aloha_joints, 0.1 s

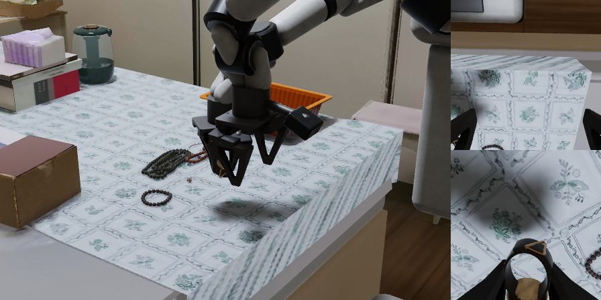R joints -61 6 -84 -88 -21 26 -71, 376 125 83, 0 -1 -100, 60 80 0, 32. L joints -36 113 -49 -147 -53 -48 -39, 213 271 176, -2 -1 -100, -4 100 -1, 89. Camera -327 1080 616, 54 -74 -39, -81 -59 0
[-0.621, 1.978, -0.853, -2.565, -0.931, -0.836, -0.680, 0.99, -1.072, 0.103, -1.461, -1.544, -0.373, 0.449, -1.244, 0.36]

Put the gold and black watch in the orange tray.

[-0.621, 1.978, -0.853, -2.565, -0.931, -0.836, -0.680, 0.99, -1.096, 0.207, -1.448, -1.614, -0.344, 0.465, -1.234, 0.00]
